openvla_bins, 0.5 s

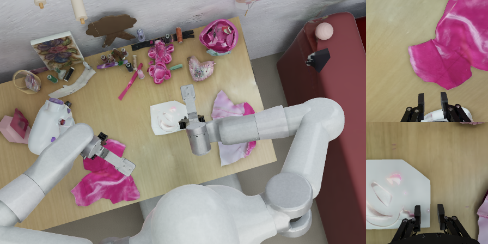R 26 -12 1460, -8 -25 97, 97 -24 2, 24. L -269 82 1360, 0 12 99, -52 85 -10, 24. Camera 1484, 0 -12 -99

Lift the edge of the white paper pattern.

127 129 135 128 128 130 85 128 128 128 128 128 128 88
